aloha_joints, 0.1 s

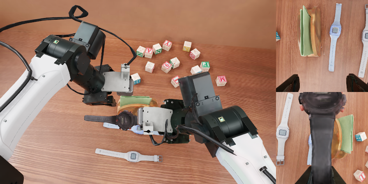R joints 24 79 70 -49 -19 -71, 293 -56 223, 30 50 -81, 92 7 39, 18. L joints -18 105 99 -69 20 68, 361 76 212, 13 -40 -91, -99 -6 -11, 47. Camera 40 -17 805, 50 3 -87, 10 -99 2
[-0.312, 1.838, 1.728, -1.211, 0.343, 1.184, 0.52, 0.418, 1.386, 1.224, -0.864, -0.334, -1.232, 0.19]

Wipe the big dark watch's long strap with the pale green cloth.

[-0.331, 2.000, 1.853, -1.213, 0.388, 1.151, 0.52, 0.418, 1.386, 1.224, -0.864, -0.334, -1.232, 0.00]
